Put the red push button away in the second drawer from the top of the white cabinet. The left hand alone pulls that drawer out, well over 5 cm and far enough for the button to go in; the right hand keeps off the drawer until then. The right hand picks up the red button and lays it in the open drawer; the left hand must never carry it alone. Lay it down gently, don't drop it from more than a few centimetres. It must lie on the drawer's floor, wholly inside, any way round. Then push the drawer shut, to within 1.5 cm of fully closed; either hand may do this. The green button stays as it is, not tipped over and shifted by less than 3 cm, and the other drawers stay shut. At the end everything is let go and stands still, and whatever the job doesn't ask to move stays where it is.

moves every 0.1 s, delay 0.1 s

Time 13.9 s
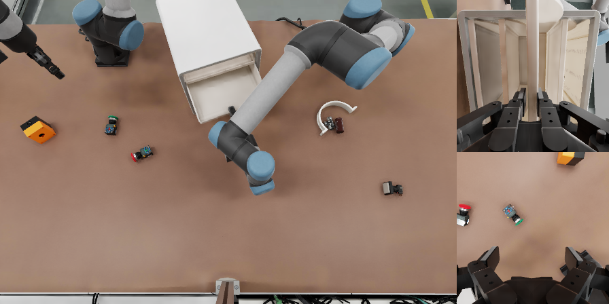C570 R358658374502600502425500566085 L497695359465498594498400497014

L504500491
L504500492
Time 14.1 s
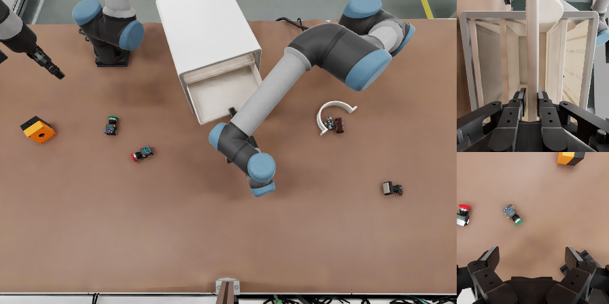C570 R358658374502600502425500566085 L497695358465498594498400497014

L503500492
L503500493
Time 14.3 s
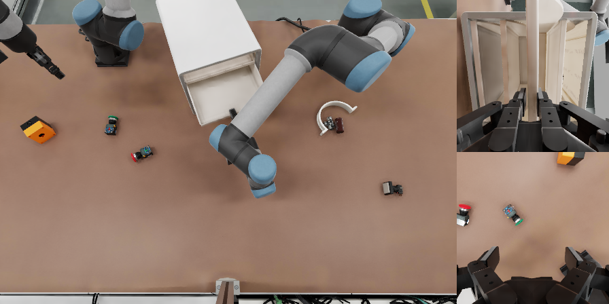C570 R358658374502600502425500566085 L498695357465498594498400497014

L503500493
L503500494
